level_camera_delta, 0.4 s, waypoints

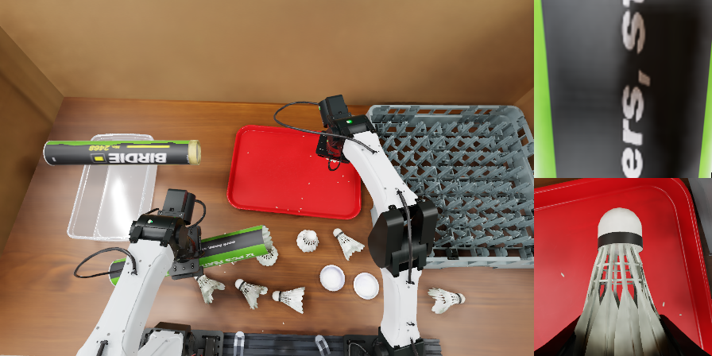R 209 782 435, 17 93 32, 95 -6 -32, 41. L -170 768 130, 5 100 -1, -16 2 99, 67. Camera 891, 1 91 41, 100 -1 0

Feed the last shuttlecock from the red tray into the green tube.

R480476460488458498495 L500500500500500500459
